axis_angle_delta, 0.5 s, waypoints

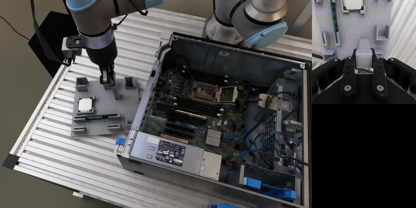R 389 -324 133, 0 0 -100, -95 -32 0, 28. Camera 727 -98 715, -44 -11 -89, -25 97 0

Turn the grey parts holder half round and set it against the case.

position: 0.6 -4.7 1.0; rotation: 0.00 0.00 1.00 27.8; gripper: 0.0
